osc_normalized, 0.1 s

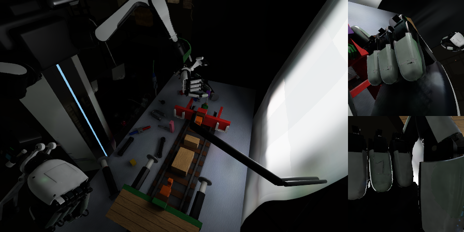R 355 -359 231, 20 0 -98, -97 -13 -20, 0, tips 39 80 63, 39 56 67, 23 74 8, 39 72 -5, 53 72 -17. L 472 290 195, 77 -2 -63, 5 -100 9, 16, tips 32 -94 69, 31 -51 72, 20 -74 9, 32 -73 -5, 47 -73 -20. Camera 619 -317 679, -32 60 -73, 88 47 0

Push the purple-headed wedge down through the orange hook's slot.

[0.000, 0.000, 0.000, 0.000, 0.000, 0.000, 1.00, 0.000, 0.000, 0.000, 0.000, 0.000, 0.000, 0.000, 0.000, 0.000, 0.000, 0.000, 0.000, 0.000, 0.000, 0.000, 0.001, 0.004, -0.007, 0.000, 0.000, 0.000, 1.00, 0.000, 0.000, 0.000, 0.000, 0.000, 0.000, 0.000, 0.000, 0.000, 0.000, 0.000, 0.000, 0.000, 0.000, 0.000]
